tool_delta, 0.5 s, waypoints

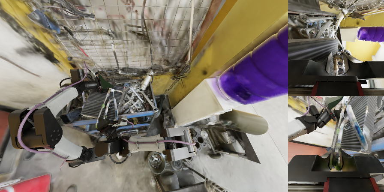R -201 564 101, -41 13 90, 51 86 11, 23. L -188 575 325, 82 39 42, 43 -90 -1, 43. Camera 731, 8 90 42, 100 -8 0

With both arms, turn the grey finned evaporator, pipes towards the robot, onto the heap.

R502504498500501499478 L500500500500500501457
